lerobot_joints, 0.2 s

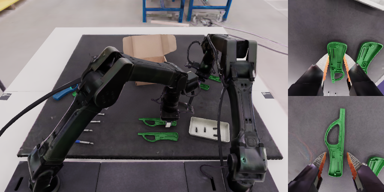R joints 2 151 130 -66 -8 -66, 515 -283 14, 6 15 -99, 89 -46 -2, 54. L joints -56 138 109 -59 -3 35, 268 -103 20, 5 1 -100, -100 3 -5, 33. Camera -220 -7 623, 73 0 -69, 0 -100 -1
{"right_j1.pos": 1.9, "right_j2.pos": 150.8, "right_j3.pos": 129.6, "right_j4.pos": -66.5, "right_j5.pos": -8.1, "right_j6.pos": -65.6, "right_grip.pos": 60, "left_j1.pos": -55.6, "left_j2.pos": 138.4, "left_j3.pos": 108.9, "left_j4.pos": -58.8, "left_j5.pos": -3.5, "left_j6.pos": 34.8, "left_grip.pos": 36}

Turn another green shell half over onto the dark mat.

{"right_j1.pos": 1.9, "right_j2.pos": 150.8, "right_j3.pos": 129.6, "right_j4.pos": -66.5, "right_j5.pos": -8.1, "right_j6.pos": -65.6, "right_grip.pos": 60, "left_j1.pos": -55.6, "left_j2.pos": 138.6, "left_j3.pos": 108.9, "left_j4.pos": -59.8, "left_j5.pos": -2.0, "left_j6.pos": 34.8, "left_grip.pos": 0}
